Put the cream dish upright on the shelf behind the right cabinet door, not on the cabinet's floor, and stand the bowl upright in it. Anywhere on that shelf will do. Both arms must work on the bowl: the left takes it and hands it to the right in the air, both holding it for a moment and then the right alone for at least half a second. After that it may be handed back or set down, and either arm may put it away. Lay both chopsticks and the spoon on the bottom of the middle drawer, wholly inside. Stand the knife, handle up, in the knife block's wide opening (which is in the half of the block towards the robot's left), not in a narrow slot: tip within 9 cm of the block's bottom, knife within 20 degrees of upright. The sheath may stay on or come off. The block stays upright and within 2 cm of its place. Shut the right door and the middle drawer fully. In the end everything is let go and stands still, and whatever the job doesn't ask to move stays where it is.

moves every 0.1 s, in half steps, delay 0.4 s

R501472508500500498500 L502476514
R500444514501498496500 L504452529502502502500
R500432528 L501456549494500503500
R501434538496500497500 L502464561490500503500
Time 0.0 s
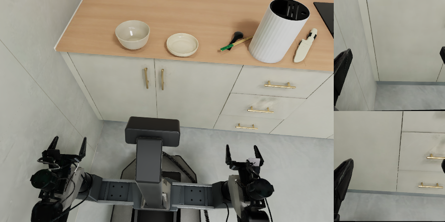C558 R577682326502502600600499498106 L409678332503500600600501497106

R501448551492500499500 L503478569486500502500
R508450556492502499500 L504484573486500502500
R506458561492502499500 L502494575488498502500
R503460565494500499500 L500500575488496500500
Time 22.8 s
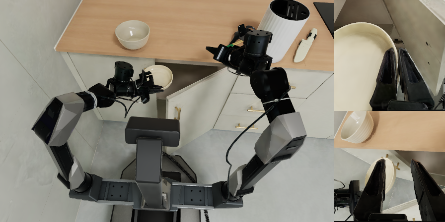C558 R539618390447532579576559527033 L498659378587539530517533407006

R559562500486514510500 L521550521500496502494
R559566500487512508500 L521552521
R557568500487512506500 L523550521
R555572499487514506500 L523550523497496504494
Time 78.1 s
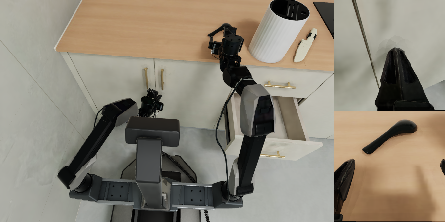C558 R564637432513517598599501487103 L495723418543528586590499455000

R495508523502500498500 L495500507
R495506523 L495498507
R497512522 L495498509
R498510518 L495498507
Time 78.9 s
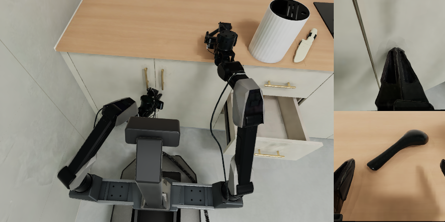C558 R561639442513513598599501487103 L495723420544527586589500455000

R501506504 L493500505
L494500503
L494500503
L495500503
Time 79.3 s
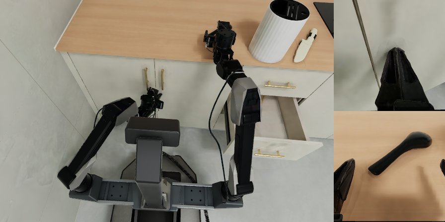C558 R561639445513513598599501487103 L495723421544527586589500455000

L495500503
L495500503
L495500503
L496500501
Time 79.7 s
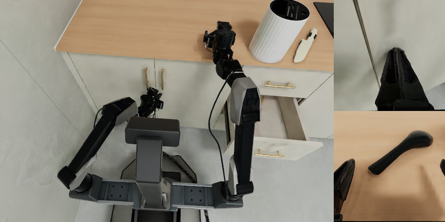C558 R561640445513514598599500487103 L495723421544527585589500454000

L495500503
L497500504
R502514514494500501500 L491494491
R505526525488500502500 L485490480
R503526523492502503500 L490492483
R503530523492502501500 L501486480
R501528520490502501500 L501486476
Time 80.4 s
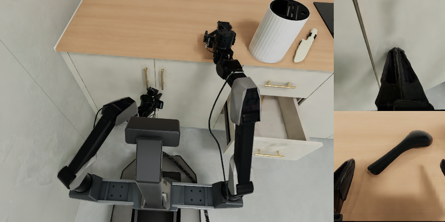C558 R561640445513514598599500487103 L495723421544528585589500454000

R503524521490502503500 L501486476
R503520519494502503500 L505486478
R502516514 L505488480
R501516510 L507490479
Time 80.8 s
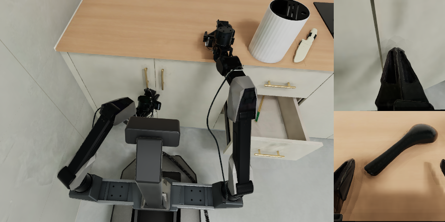C558 R561644449513521597599500487103 L491723419543528586590500455000

R501512508 L507488479
R501510508 L509488477
R501508508 L509488477
R499508506 L512492484
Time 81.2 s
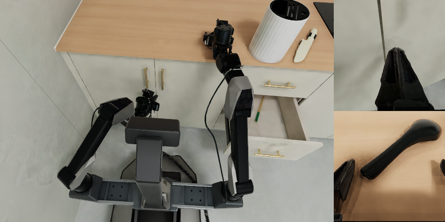C558 R562647452513524596599500486103 L489721416542528586590501456000

R500506502 L514494488
L514494490
R500504500 L514494490
R500506502 L514494490
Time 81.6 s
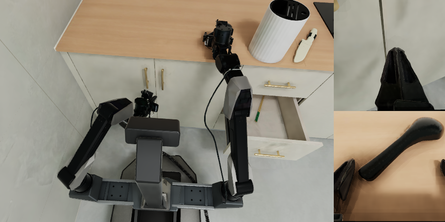C558 R562648453514524596599500486103 L488720414542528586590501456000

R500506502 L514494490
L511494491
L505498497
L502498498
hold
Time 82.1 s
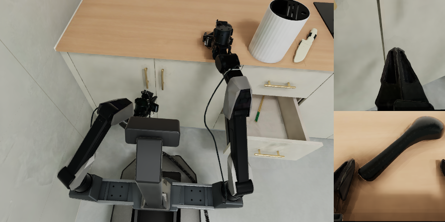C558 R562648453514524596599500486103 L489720414543528586590500455000

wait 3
R508500499
R517500496
R524500489496500499500
R523504481
R521504477496498497500
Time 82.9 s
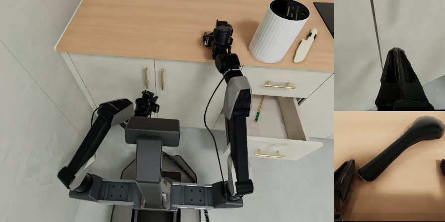C558 R562648453513524596599501486103 L490719413543527586589500455000

R522504475
R526502475496498499500
R526502475
R521502479496500497488
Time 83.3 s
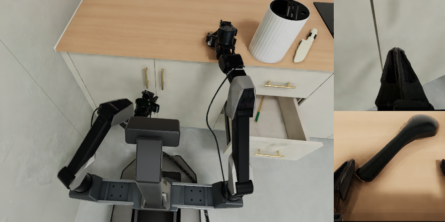C558 R566648452513525596599501487103 L490719413543527586589500455000

R513504480494498497488
R508504483496498499481
R512506484496498499486
R512508484496498499481
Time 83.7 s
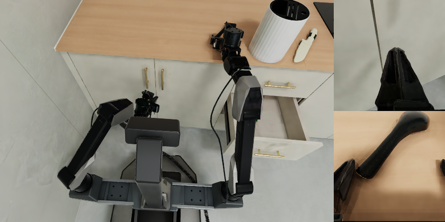C558 R570648448511526596599501488101 L490719413543527586589500455000

R514506486496498497487
R512506486496498497481
R514506488496500499486
R514508490494498499481
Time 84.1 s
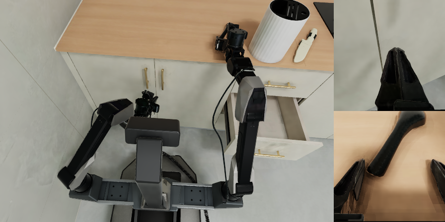C558 R572648446510528596599501489077 L490719413543527586589500455000

R514508490494498499487
R509506493496500497494
R503502494
R501504496
